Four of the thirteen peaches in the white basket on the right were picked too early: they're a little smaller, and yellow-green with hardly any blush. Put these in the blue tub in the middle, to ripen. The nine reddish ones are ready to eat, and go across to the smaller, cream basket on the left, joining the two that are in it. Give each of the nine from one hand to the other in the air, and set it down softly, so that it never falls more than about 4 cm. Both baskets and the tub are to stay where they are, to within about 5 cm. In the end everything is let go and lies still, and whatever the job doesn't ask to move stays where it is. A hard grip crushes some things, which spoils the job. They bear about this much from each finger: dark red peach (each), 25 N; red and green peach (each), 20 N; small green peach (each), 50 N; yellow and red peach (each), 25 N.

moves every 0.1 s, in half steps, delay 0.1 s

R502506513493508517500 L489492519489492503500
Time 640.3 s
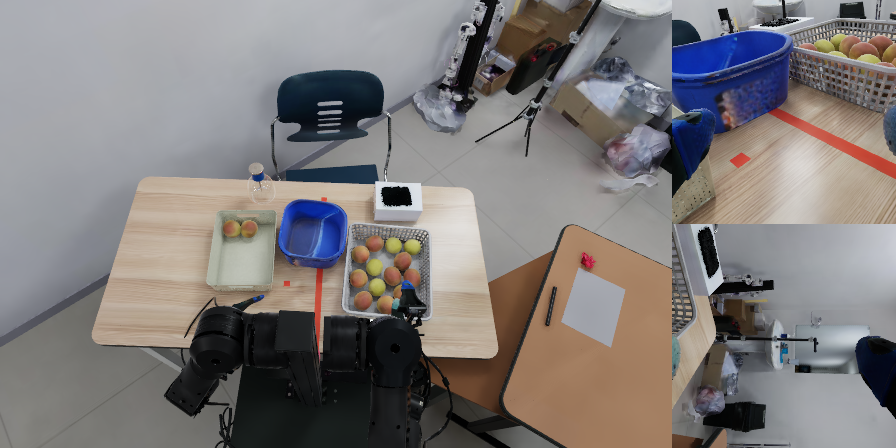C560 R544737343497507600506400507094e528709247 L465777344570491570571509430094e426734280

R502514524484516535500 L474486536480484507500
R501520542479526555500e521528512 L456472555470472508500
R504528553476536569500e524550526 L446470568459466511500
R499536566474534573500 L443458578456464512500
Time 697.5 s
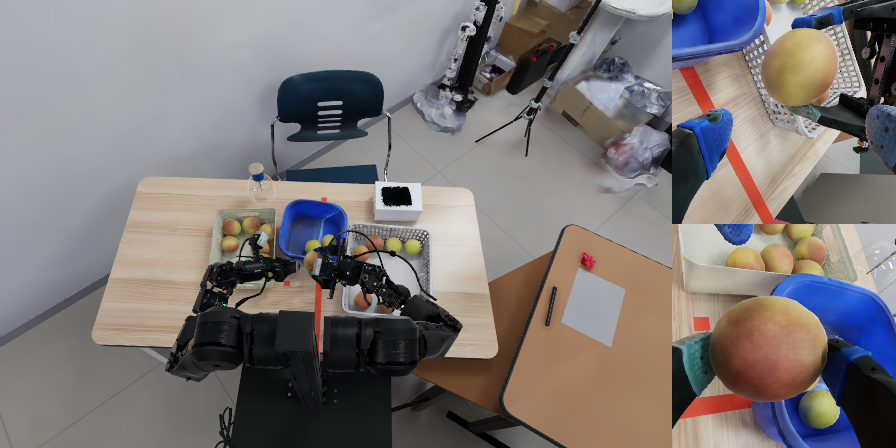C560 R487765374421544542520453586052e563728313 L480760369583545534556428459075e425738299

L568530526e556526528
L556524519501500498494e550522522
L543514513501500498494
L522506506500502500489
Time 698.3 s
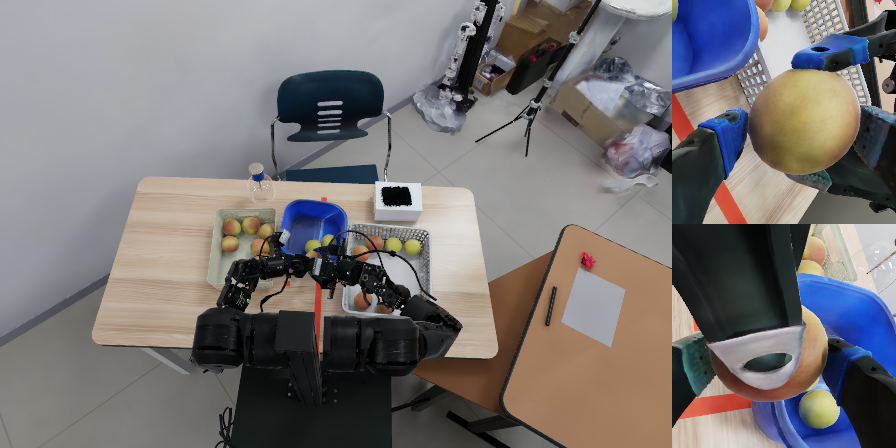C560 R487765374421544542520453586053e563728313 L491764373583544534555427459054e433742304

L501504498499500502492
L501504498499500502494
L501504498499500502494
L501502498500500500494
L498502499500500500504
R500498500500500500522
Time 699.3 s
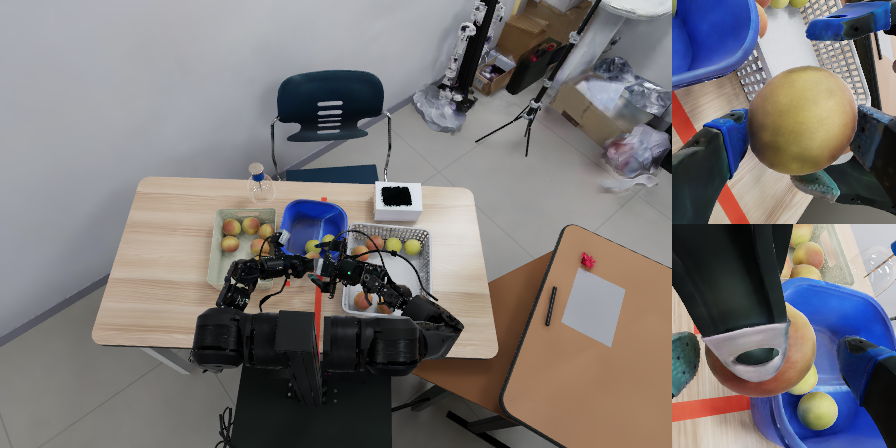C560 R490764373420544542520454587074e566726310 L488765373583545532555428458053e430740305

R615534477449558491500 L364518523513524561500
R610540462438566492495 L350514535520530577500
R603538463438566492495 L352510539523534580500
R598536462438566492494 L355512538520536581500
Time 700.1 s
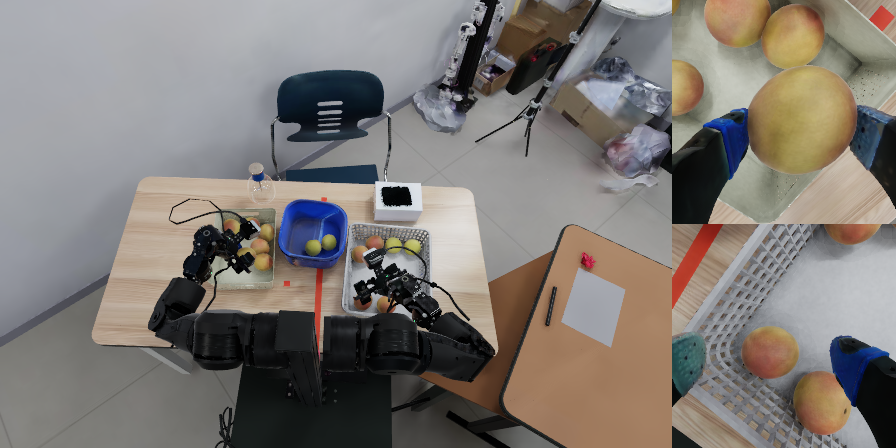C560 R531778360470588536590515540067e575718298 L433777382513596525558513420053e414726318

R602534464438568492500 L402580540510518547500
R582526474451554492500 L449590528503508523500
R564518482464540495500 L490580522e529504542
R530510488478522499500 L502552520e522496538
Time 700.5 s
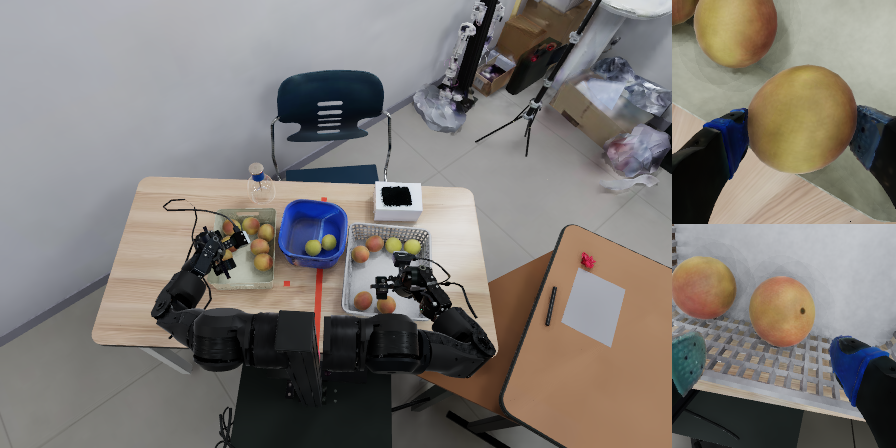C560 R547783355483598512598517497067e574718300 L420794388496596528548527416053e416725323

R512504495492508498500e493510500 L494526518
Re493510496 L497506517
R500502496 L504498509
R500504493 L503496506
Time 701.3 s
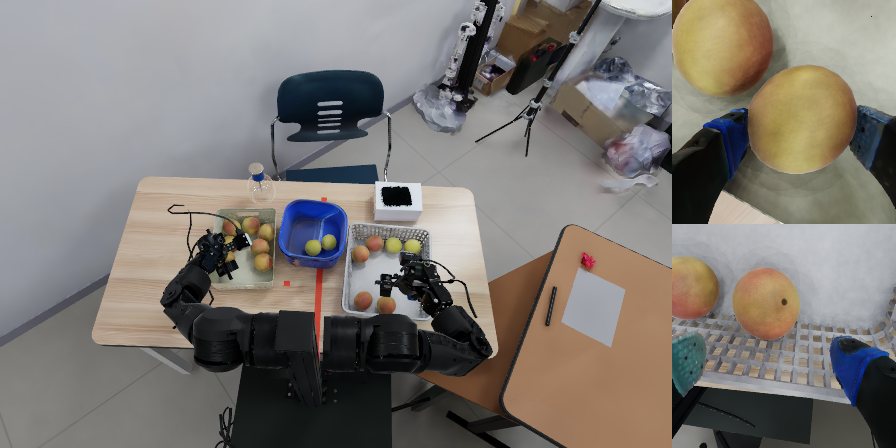C560 R548783355484598510598517492067e574719300 L419798390495596529547528416053e418725327

hold
hold
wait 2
R498502499501482503500 L499498502500500500514
R497502501499464506500 L501496503500500500509
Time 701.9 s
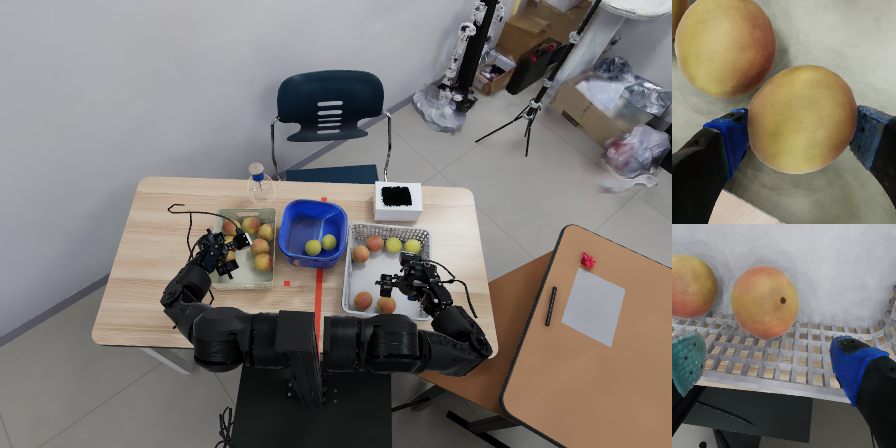C560 R548784354483598509598518498067e573720301 L419798390495596529547528416057e418724327

R492528498498446508500 L504474498
R489552503500436507500 L508454491
R479572497499464506500 L513420482505492491500e448466465
R479578500501492503500 L511400469507482488500e438454455
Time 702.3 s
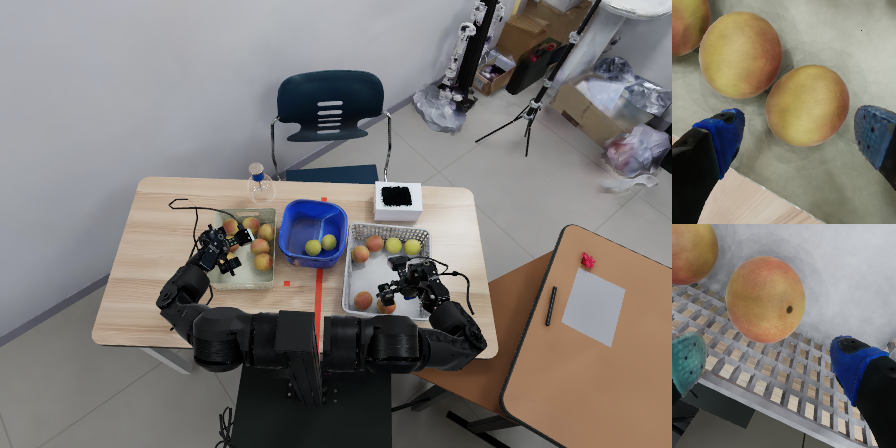C560 R546793353477597499592522532067e571722304 L423788390498595531551527418062e414722323

R484560500499500502494 L511402477520460474518
R487540499499500502494 L518420485530440460518
R494518503500500500489 L519442483529436454510
R497506501500500500489 L522458483527438453500
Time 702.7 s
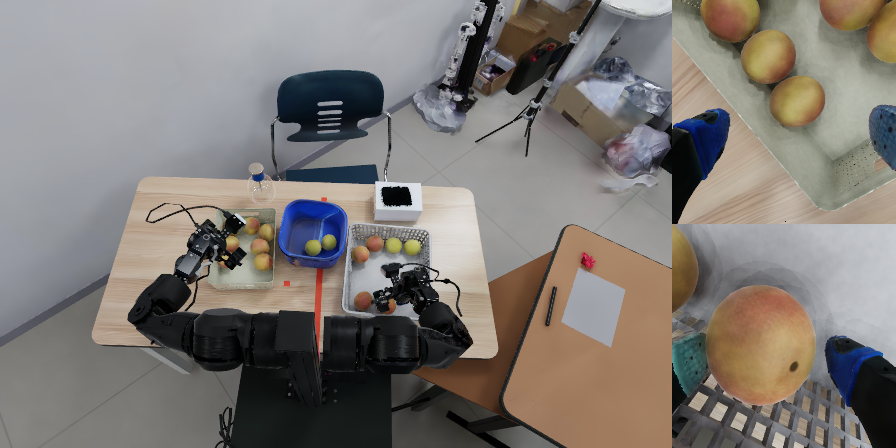C560 R544802353476597499592523532058e567727306 L427770389506586550584522451079e406717313

R499500502500500500489 L522466485528440456500
R501500503500500500491 L525470485525442457500
R507474504501500498493 L522480485517456466500
R511450504501500498494 L520486489513468473500
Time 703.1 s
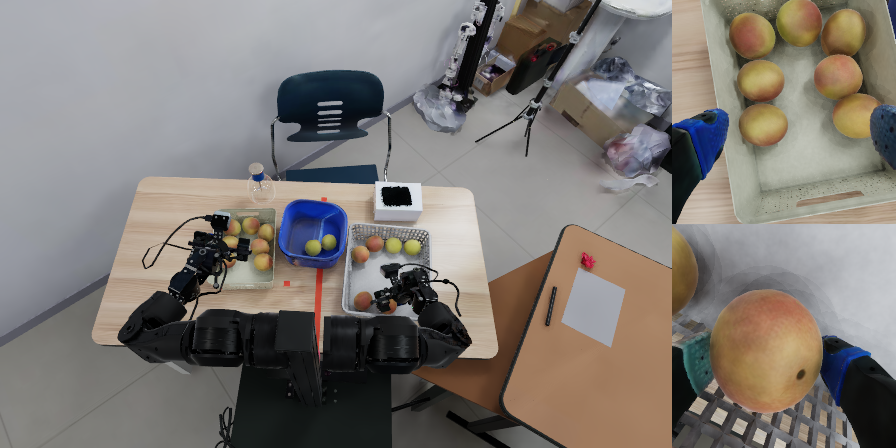C560 R544801352477597498592522533051e568725306 L430761389504572569600501494079e404717305

R517412510503500502494 L518498489506484485500
R520390514505500503494 L512504491
R493390524522484506504e533460480 L506504494
R460400532538470510500 L502502497
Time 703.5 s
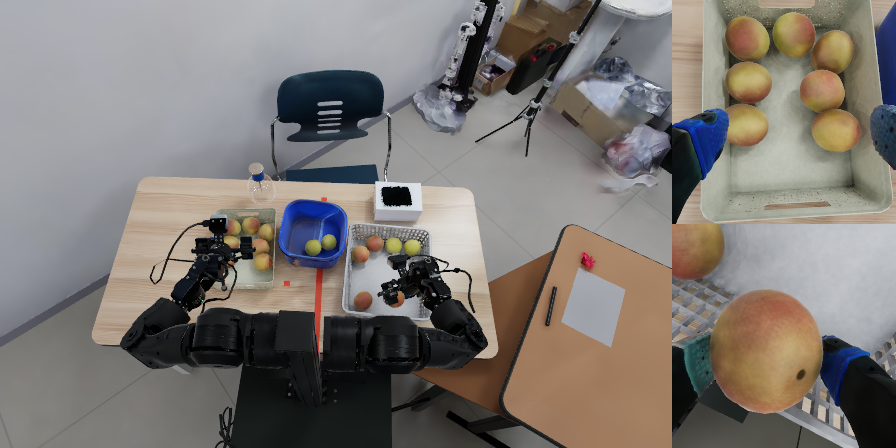C560 R548782356477597503591520537051e573720304 L432761388503570572600495501079e405719303

R444436525537468512500 L502502497
R447464520532472509500 L502502497e507512492
R471486511519484504500 Le507510492
R488492505508494502500 L505504499
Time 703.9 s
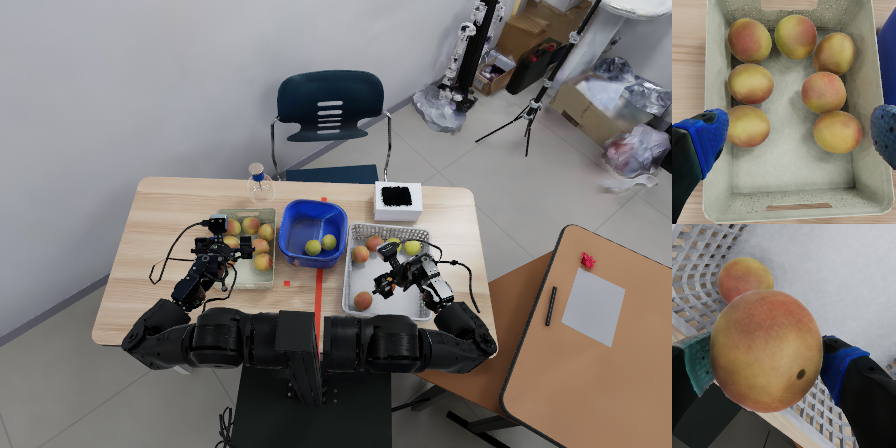C560 R538773360468593518581517557051e575717301 L432760388503569572600495501079e406720303

L503502499
R498494503
R498494503
R498496503
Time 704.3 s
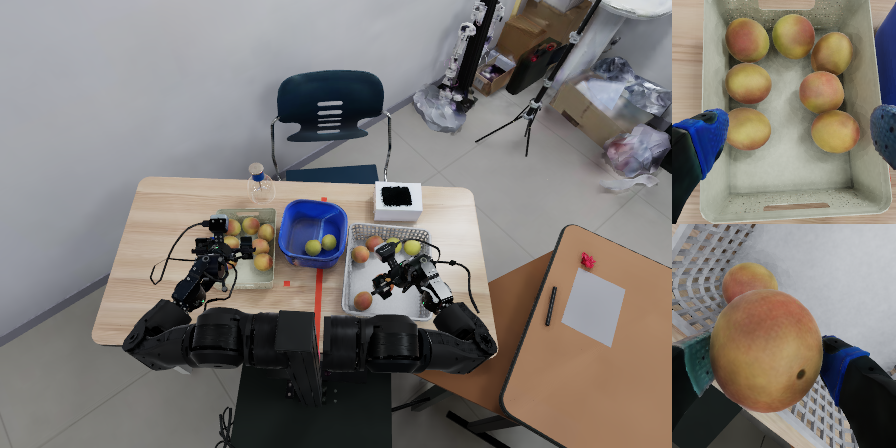C560 R538773360468593518581516557051e575717301 L432760388503569572600494501079e406720303

hold
hold
hold
R481498510512490503500 L526500487498510487494
R462496517524478507500 L553498477493520475494
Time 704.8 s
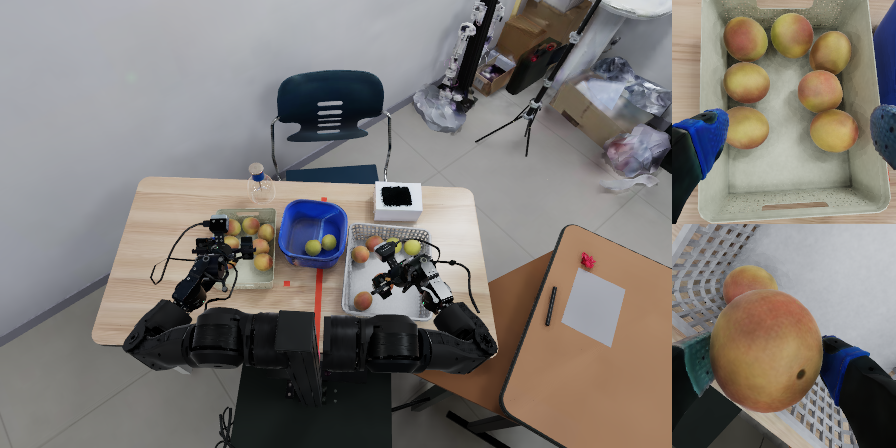C560 R537773361468592522579513560051e575717301 L434761387508570571600491498077e406721302

R428496525540464514500 L589500459489532459500
R406498531550456517500 L610498450488540449500
R391498532555450521500 L619500442484542444500
R392498534558448520500 L624498442483542442500
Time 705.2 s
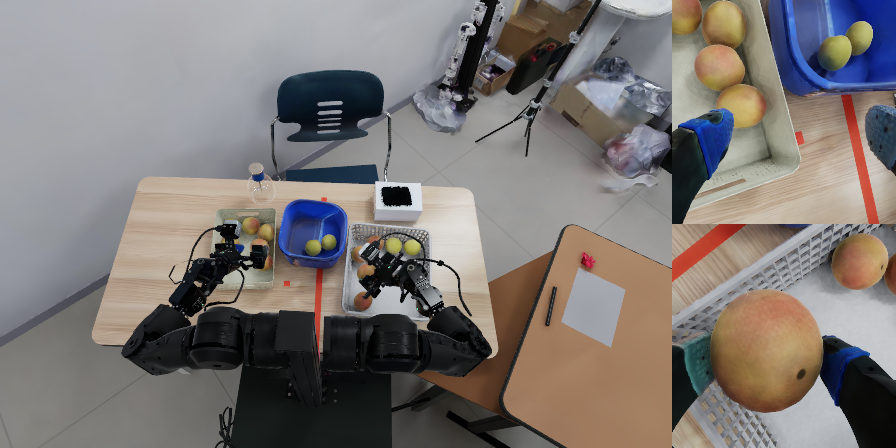C560 R520771369450576540556493583051e572722301 L457759378550564558586457472074e408723300

R392500534557448517500 L626506451484538444500e552562502
R392498534557450517500 L631512458484538449500e571574513
R389484528550458517500 L621518491492522463500
R390478517540464514500 L603526518496508479500
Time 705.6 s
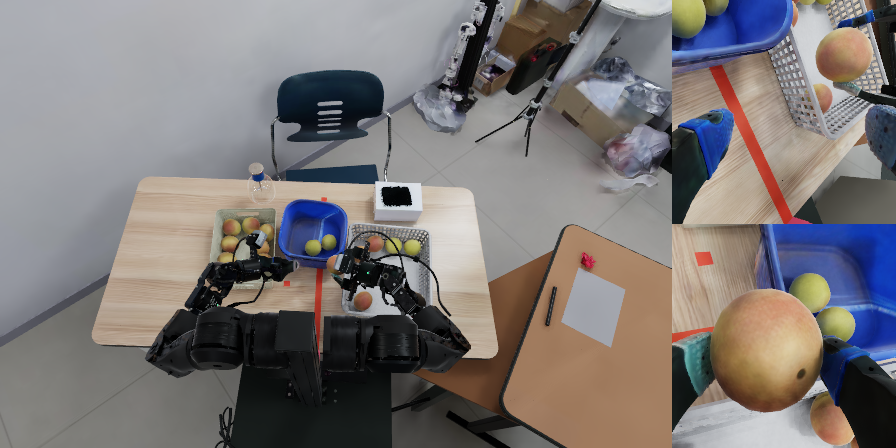C560 R499770374427553544526462589051e564729305 L480762370581548535559430460074e417732301

R411472502524480510508 L571522521500504493494
R439472490507496504500 L547510518502502497494e548526516
R468482491e497500505 L522502513501500498489e531516506
R482488494e502496508 L510498506499498497489
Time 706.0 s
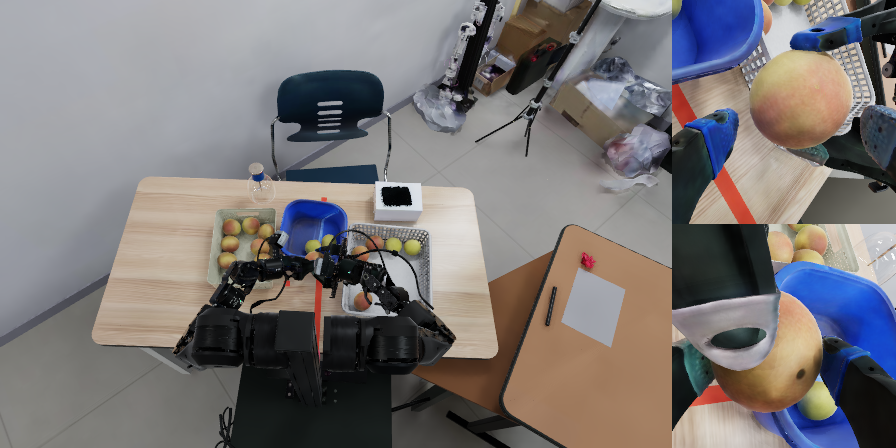C560 R486766374421545542520454586051e560732309 L491765372583545533556428459065e426738305

R496498500 L500498504500498500489
R500498504 L498498503500500500489
R500500504 L501500503501500498490
R501500505 L501498503501500498493
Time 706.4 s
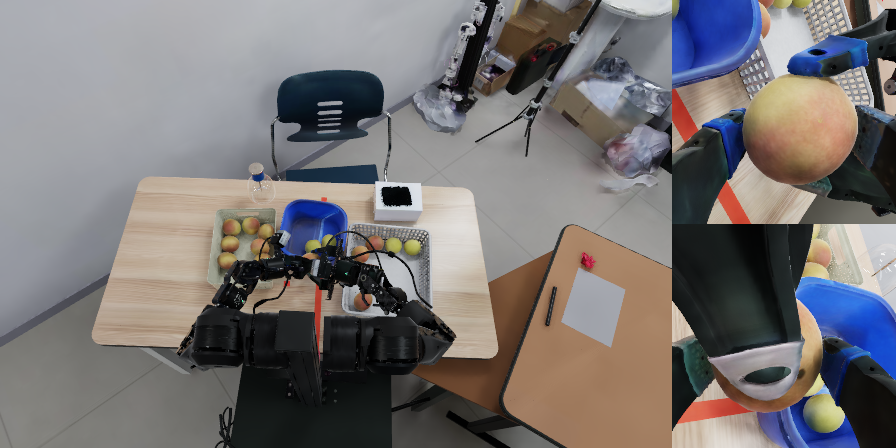C560 R485766373421545542519454587052e560732310 L491766373583545534556428459053e427739305

L502498501500500500494
L500500500500500500495
L500500500500500500495
L500500500500500500505
R502500501500500500523
R502500501500500500523
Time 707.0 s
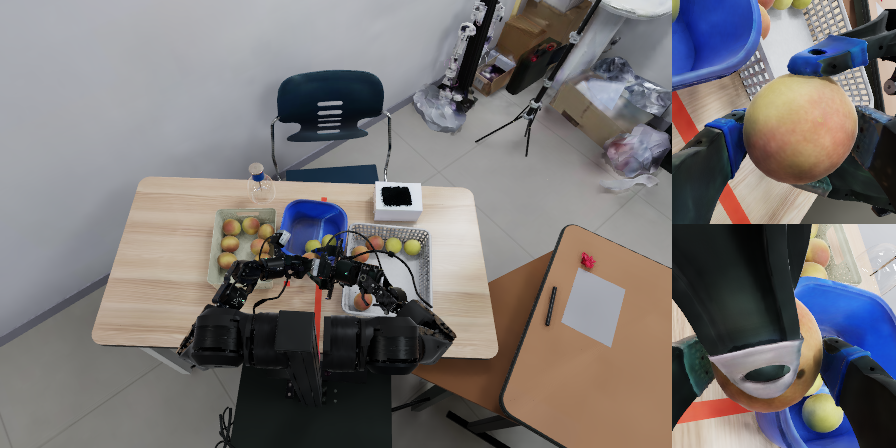C560 R485765374421545543520453586060e560731310 L491765373583545534556428459052e427739306

R518502497500498500513 L476500502
R535504495 L451500504501502503500
R562514490483514493500 L413512523516514528500e473484514
R573524482467526485500 L391522536531528550500e467472534
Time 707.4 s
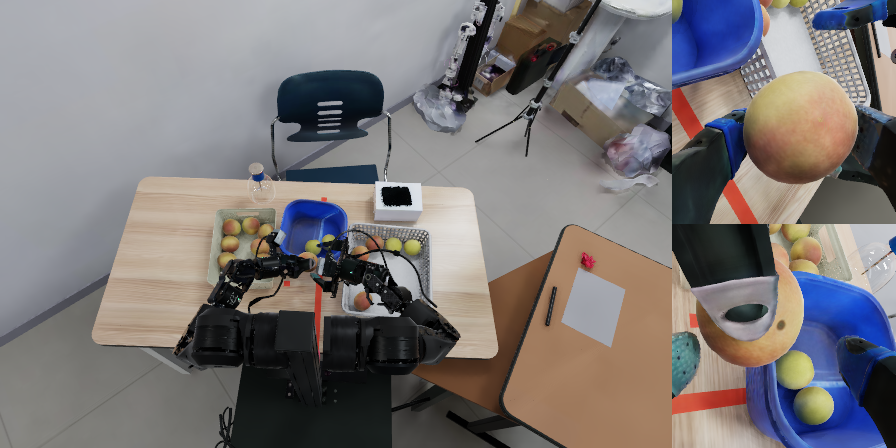C560 R493765375424547545524456587073e563729308 L484766373583548529556432453052e424737307

R566528469457532482495 L388518553541534561500
R560528468453538482495e523482481 L393512556546538568500
R556528468453538482494e516486488 L399514555545540570500
R555530469454538480500 L402514554544540567500
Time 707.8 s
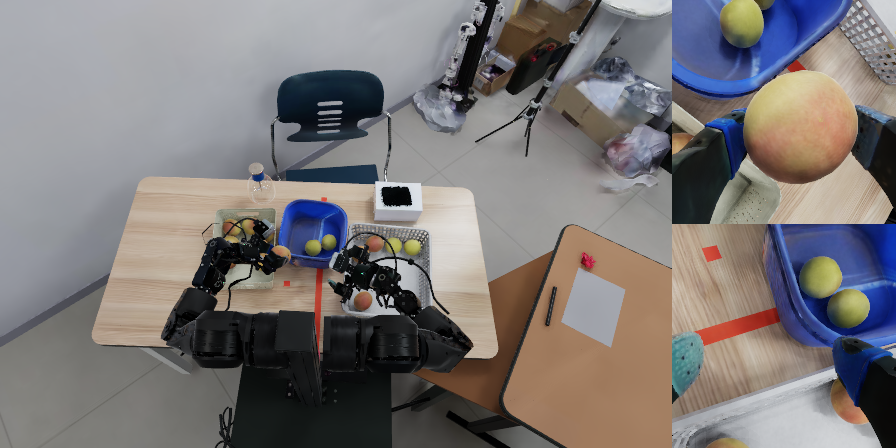C560 R506772369444571543544482588068e567727304 L464771382562573527559479422052e418730315

R551528472454540480500 L401514556544538567500e452432539
R552526470451538481500 L400514553543540569500
R548524473453538482500 L390524558544540572500
R547524479455540481500 L394532568544538567500
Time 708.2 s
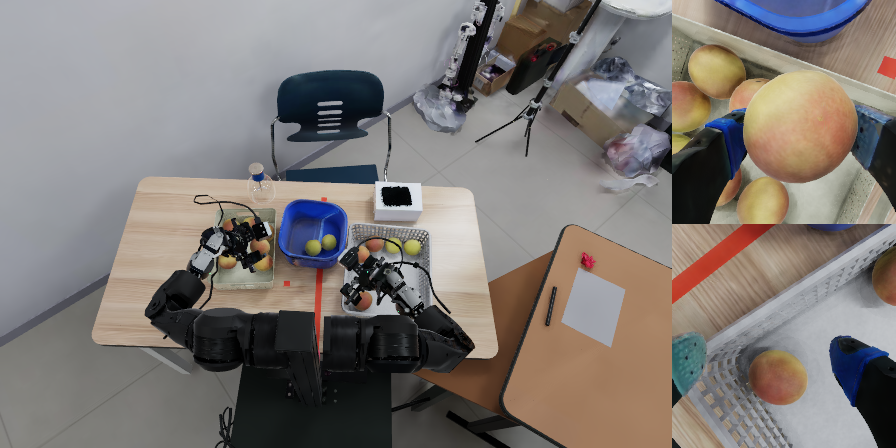C560 R518778363467591527568503573066e567727305 L445776392534585539531530410052e413722322

R545526478456538484500 L425560565528526547500
R544524479458536485500 L452582562514516527500
R536518486469528486500 L490574550506508510500e562510564
R524514491477520491500 L506556538
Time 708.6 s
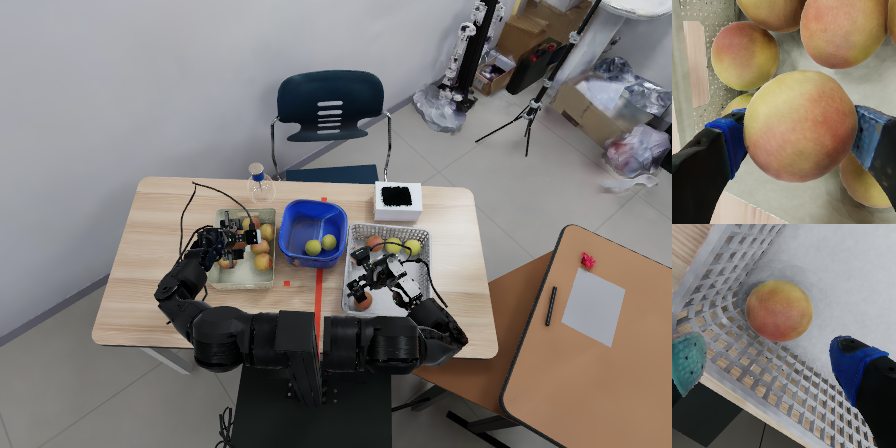C560 R528783358483598506586511550066e565728309 L432791403518586547510546412052e419721330

R508508493488510497500 L509530533
Re513484514 L505520524
Re517480515 L506510510
R508500502 L507502500
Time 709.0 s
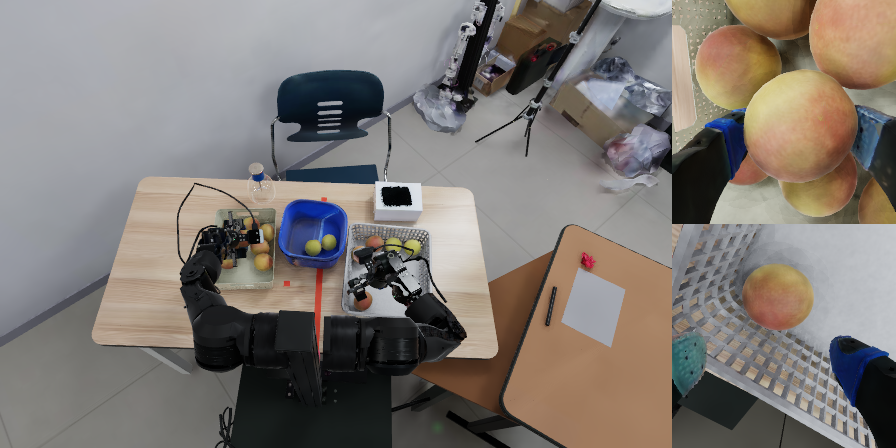C560 R528784357484599501588514545066e565727311 L433796407519586548510547412052e427722337

R503500502 L505498499
hold
L491504495
L493502496
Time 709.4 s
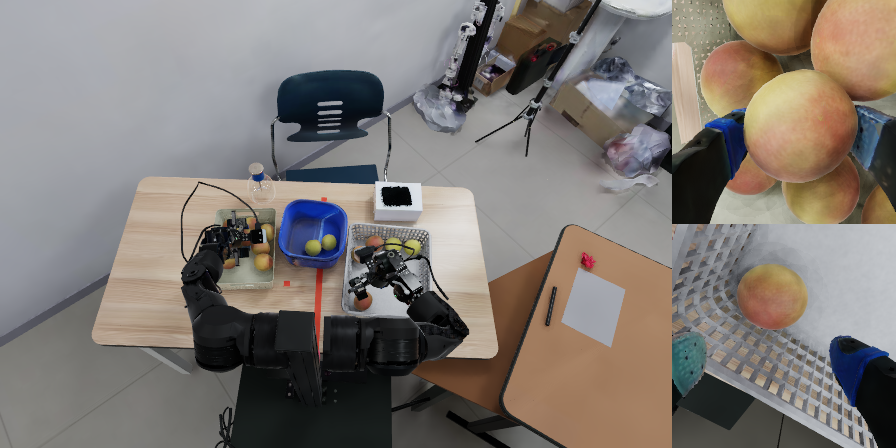C560 R528784358484599502588513545066e566726312 L435796407520585549509548413052e428722337

L493502496
L497502498
hold
hold
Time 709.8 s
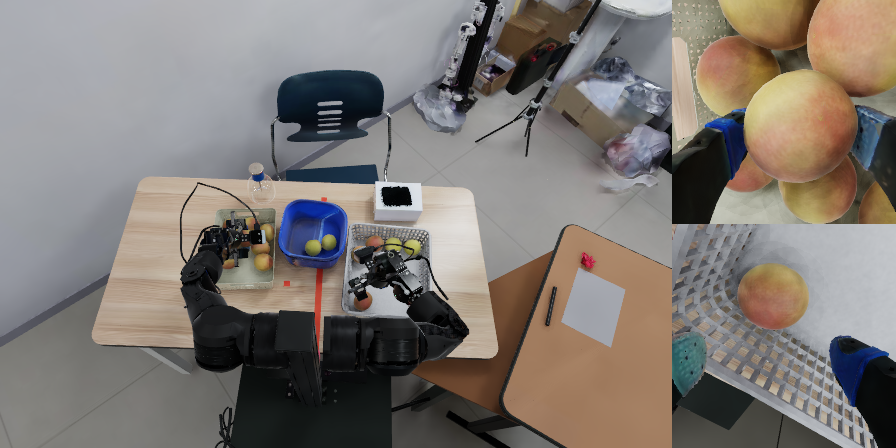C560 R529784358484599502588513546066e565726312 L434796407520585548509548412052e427722337

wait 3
R497526501500498504500 L500498500500500500514
R497550501498496508500 L498498499500500500510
R491574495496498507500 L502474485500502500505
R482586492 L500452472
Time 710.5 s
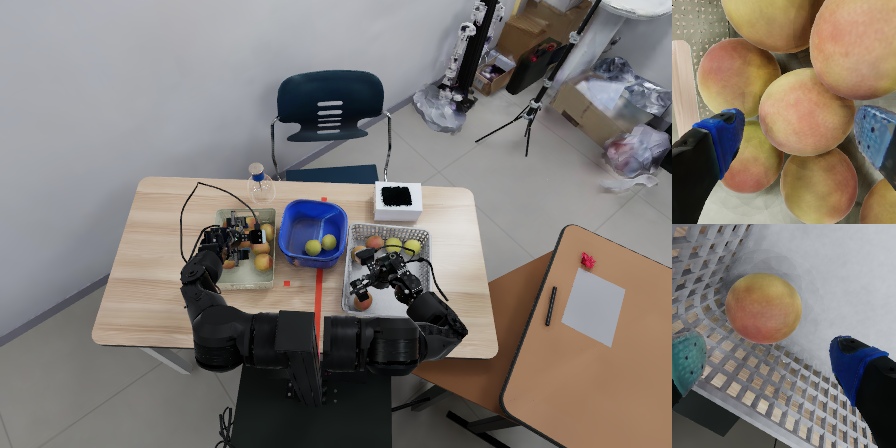C560 R529792359481598502586516548066e564728312 L436794407520585549508548413062e423722334

R484568488496500502494 L496420451501482487518
R489544491497500501494 L489400436501462478518
R494520499500500500489 L488410437502438462510
R498508499498500499489 L486434445500420449500
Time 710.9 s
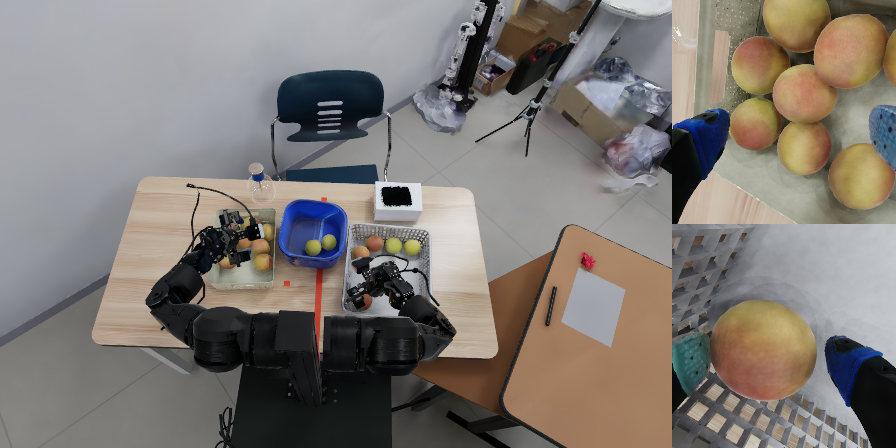C560 R526802357479598501586518548058e560731312 L436774399521579558541546421079e411719321

R502502501499502497489 L488460449497418445500e467484434
R504504500499502497491 L495468453497420445500e477486445
R510480503499502497492 L496470456496422447500
R514456504499502497494 L500468461499424446500
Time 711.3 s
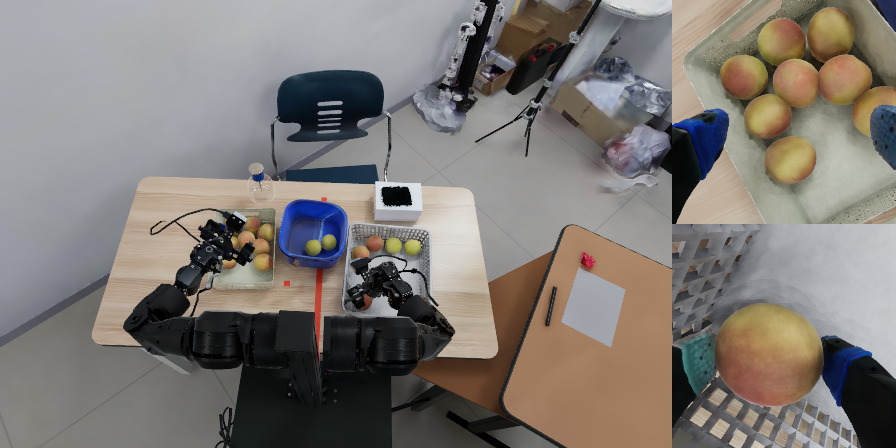C560 R526801357480598500586518548052e561730312 L433764393511571570593518467079e405718309

R517416507503500499504 L504480465497442457500
R513390510 L507488472498458468500
R491386523520486509500 L507496483498478483500
R474394529533474515500 L514500492500498493500
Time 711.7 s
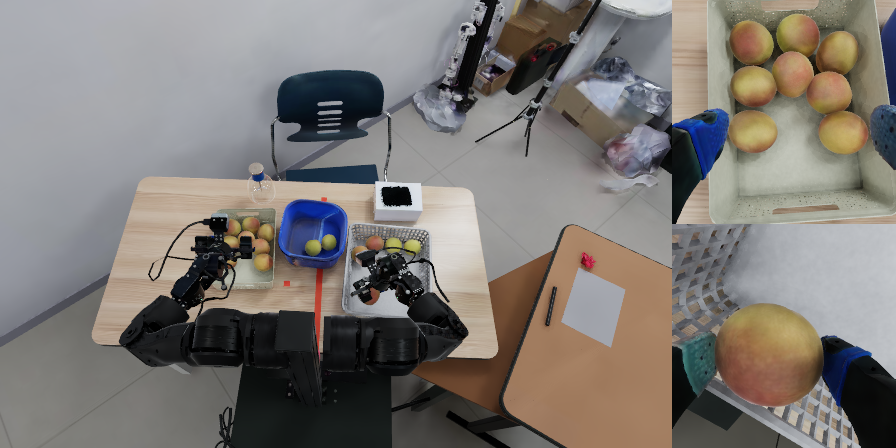C560 R529783359480598503585516550052e566726311 L432761388502570572600496501079e405718304

R464430523535470516500 L509502496
R465462521532474512500 L508500498
R477486508517486507500 L508502498
R491494499505496503500 L508502498e506510497
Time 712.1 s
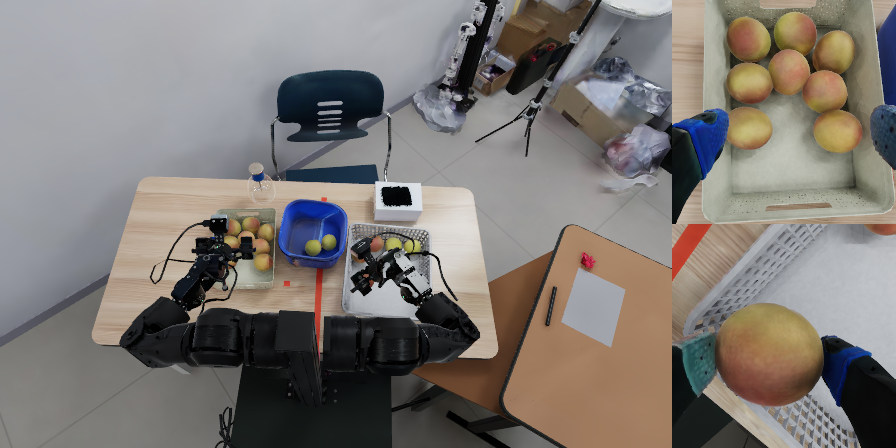C560 R523773363470593519574511566052e570722309 L432761388503570572600496501079e405719304

L505502499
R497496501
R496496502
R496496502
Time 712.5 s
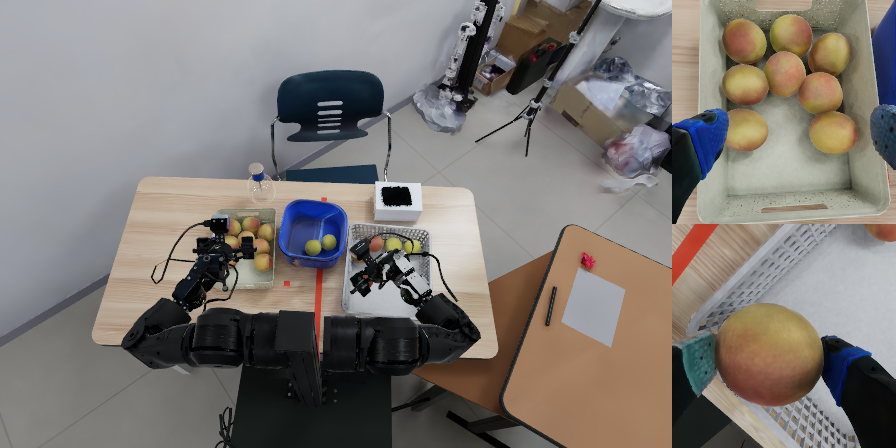C560 R523773363470593519574511566052e570722309 L433761388504569572600495500079e406720303

R497496501
hold
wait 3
R483498509513488505500 L525498489495508488494
R467496518528476512500 L550498478493518475494
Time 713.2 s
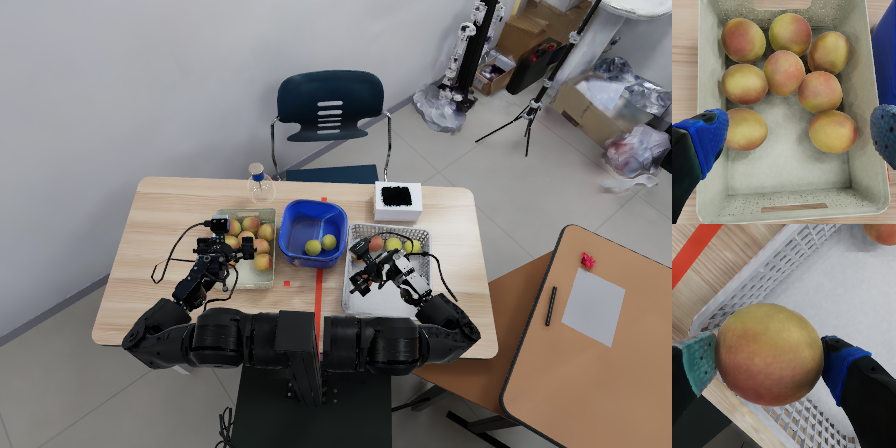C560 R522772364468592522572509569052e570723308 L435761388508570571600492498077e406720303

R444496525546460517500 L585498461491530460500
R429496530560448521500 L604500449487536451500
R420496530562444525500 L614498444486540445500
R417498528561446526500 L617498443484542444500
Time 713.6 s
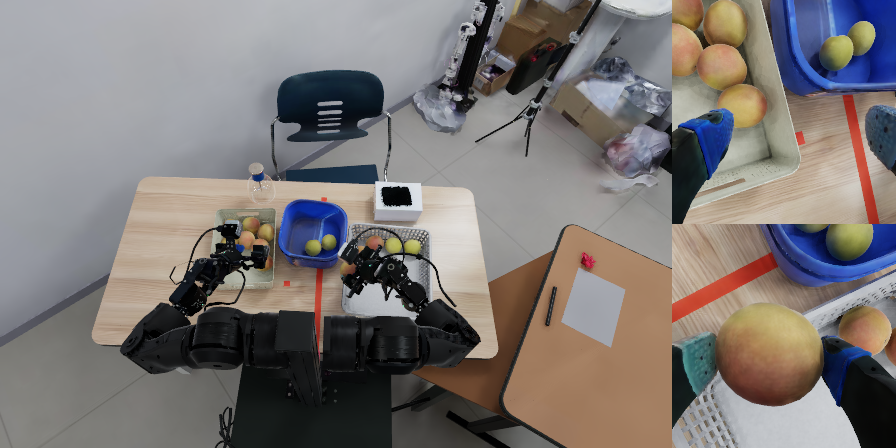C560 R509770372444571543544482588052e568725307 L457759378549565558587458473074e408722300

R405492524559448525500 L619504451483538446500e548560500
R398486517557450522500 L624510459484536449500e567574509
R413474503533470515507 L619516490491522460500
R433472489509492505500 L605528515495510476500
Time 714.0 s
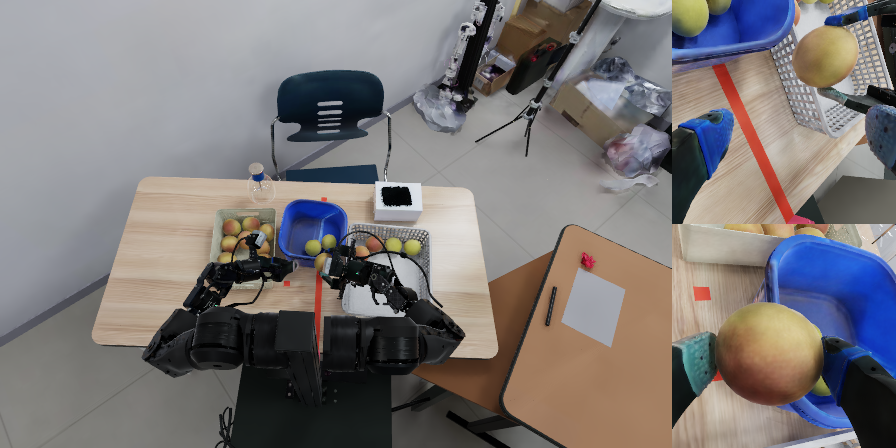C560 R491768374422546542520454587052e563729310 L480761370580548536560430461074e416731301

R462480490 L576524521499504490494
R476486493501498505500 L552514521500502496494e553532520
R494498499 L523504516501500498489e534520508
R496500500 L510498510499498497489
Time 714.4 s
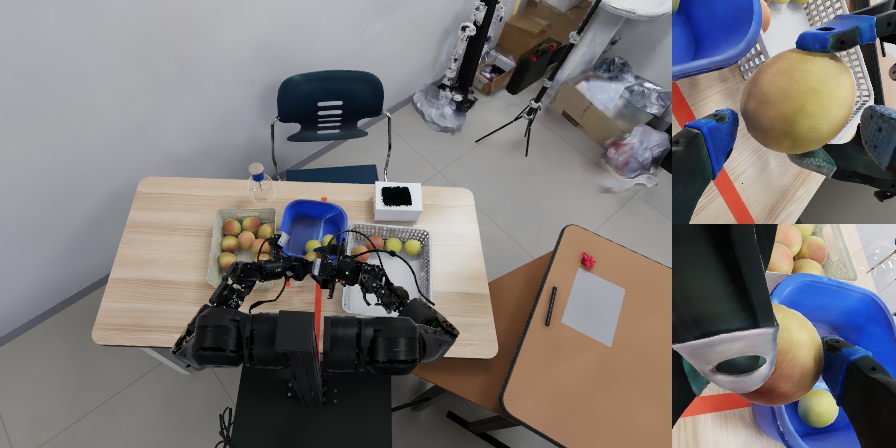C560 R487765374422545543520453586053e561730311 L491765372583545533555427459065e425738305

R496500500 L500498507502498501489
R496500500 L500498504502498501489
R496498500 L500498504501500498490
R497498498 L501496503499500497493
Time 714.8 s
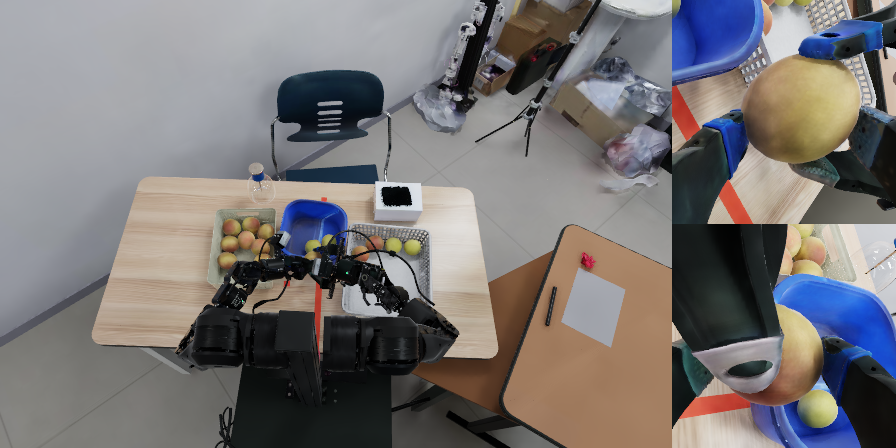C560 R486765374422545543520453586053e561730311 L491766372582546534557428460053e426738306

L502496501501500498494
L501496503501500498495
L502498501500500500505
R498500499500498500522
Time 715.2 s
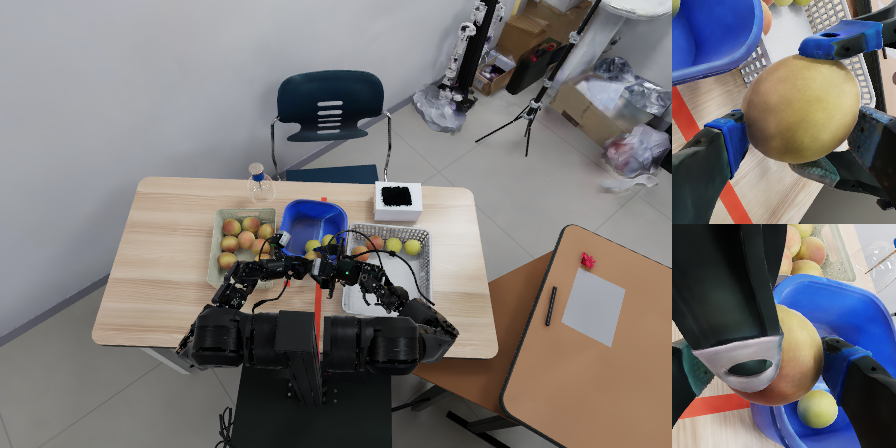C560 R486765374422545543520453586053e561730311 L491766372582546533556428459052e426738306

R501500498500498500522
R520504498498500499513 L476500502
R538504499 L451500504
R564514509495504485500 L408514518508506523500e475484504
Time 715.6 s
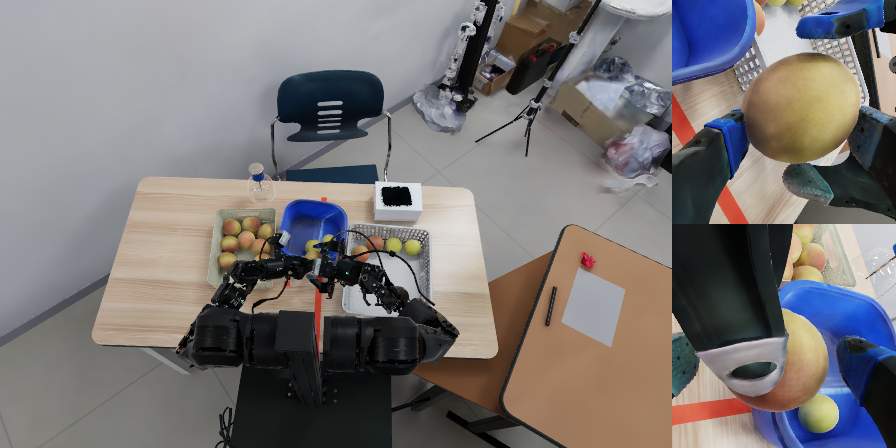C560 R488764374421544542520453586074e563729311 L489764373584543533554427458052e425737306

R579524518491508476500 L379530529512512544500e467476518
R589538533485512461495 L366532543517516558500
R592544544482514452495 L364528551522520566500
R592546549482516448500 L363526552525520568500
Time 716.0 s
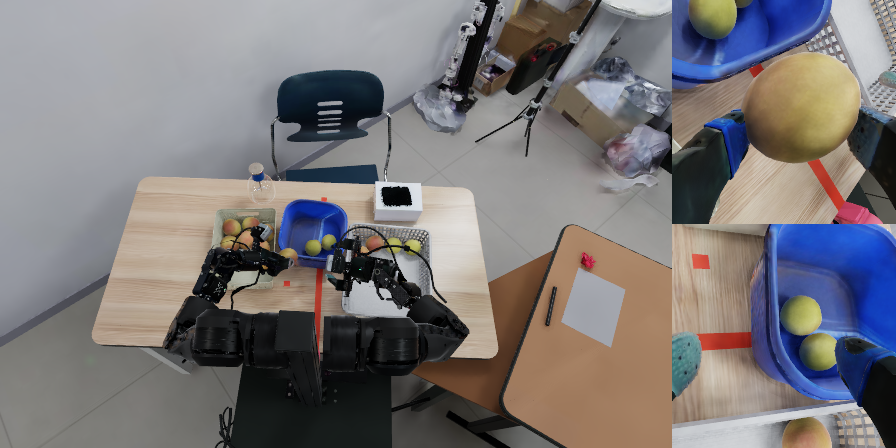C560 R504772378437566541515459590070e566726313 L465770379568567529569455443052e419733311

R589546550482516448500e495480553 L364528551524522567500
R575542546483514453500e488480556 L369542546522520566500
R574540543484512456500 L375548548522518561500
R557530533487510467500 L412576532513512542500e497480533
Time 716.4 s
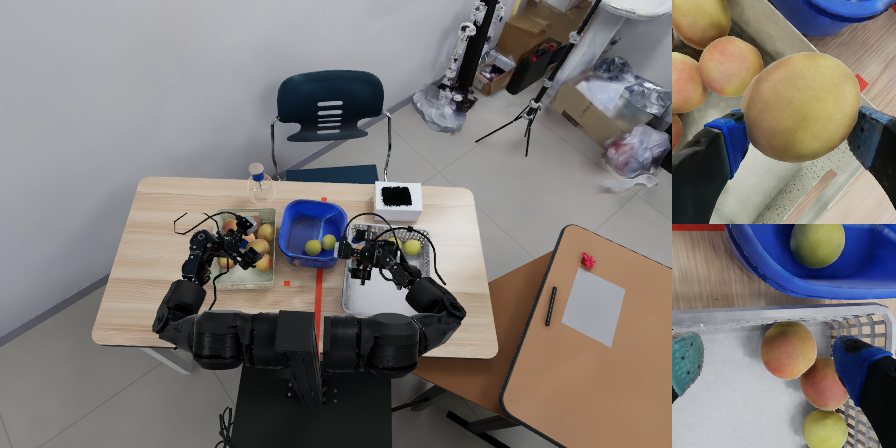C560 R520781387467587536512466593069e564723321 L441779388539586533568498427052e416728318

R544524523490510473500 L443598522507504525500e512490539
R523512511495506485500e497482526 L464590509501502514500
R510504503e508476518 L483570506499500506500
R512498503 L500544507
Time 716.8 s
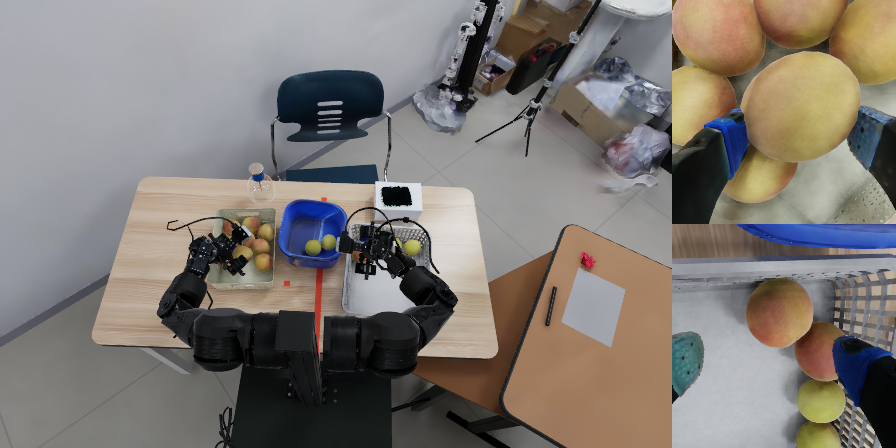C560 R523784389478592533511469594069e561722327 L433796391530589536567507426052e418727323

R514498504 L501532503
R511500502 L499514502
R508498502e506488506 L497506501e498492508
R508498502e506488506 L496502500e495492504
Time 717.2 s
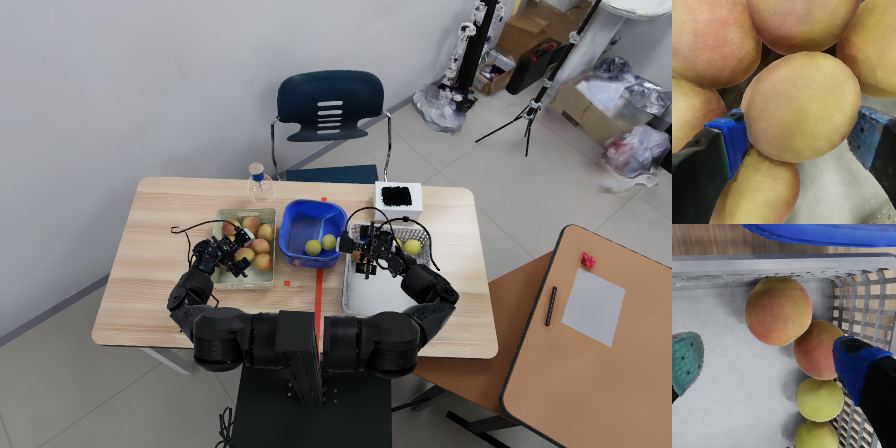C560 R524784389479592533512469594069e562720327 L435800391531589534566506425052e421727326

R506500501 L490500501
L486500501
L486500501
L488500500
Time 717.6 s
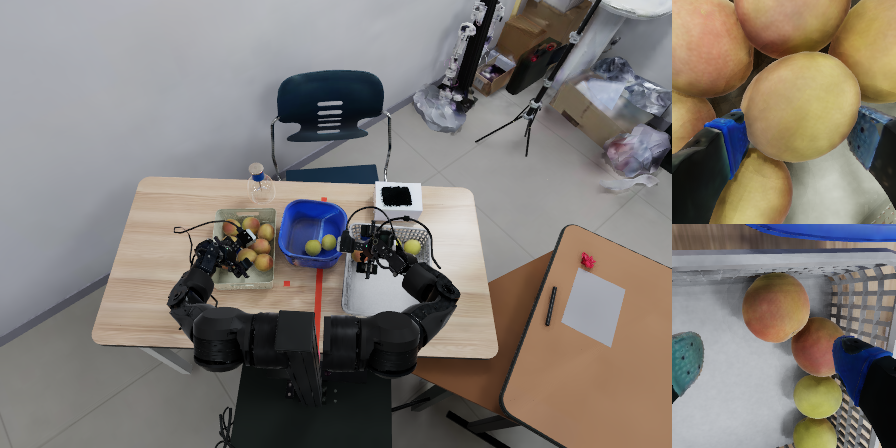C560 R525784390479592533512469594069e562719328 L435800391531589534566506425052e421727327

L494500499
hold
hold
hold
